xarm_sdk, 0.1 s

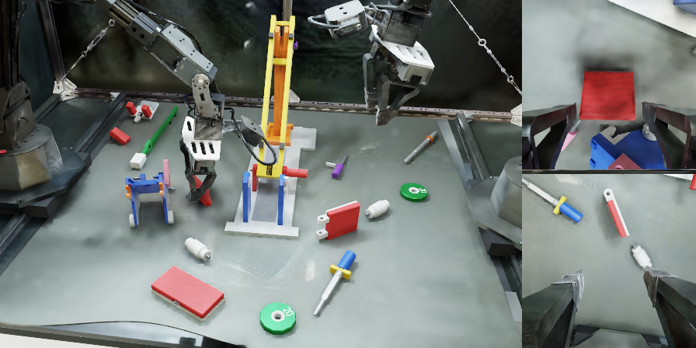R -65 -171 249, -5 26 -97, 98 22 1, 42. L 7 139 36, -4 12 -99, -94 -35 -1, 65. Camera -745 -87 587, 82 11 -56, 13 -99 0
right.set_servo_cartesian([-65.2, -170.7, 249.3, 179.4, -15.1, 102.7])
right.set_gripper_position(537)
left.set_servo_cartesian([6.7, 138.5, 36.1, -179.7, 7.4, -69.6])
left.set_gripper_position(831)

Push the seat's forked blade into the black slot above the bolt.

right.set_servo_cartesian([-65.2, -170.7, 249.4, 179.4, -15.1, 102.7])
right.set_gripper_position(544)
left.set_servo_cartesian([7.5, 139.8, 33.6, -179.5, 7.7, -69.9])
left.set_gripper_position(846)
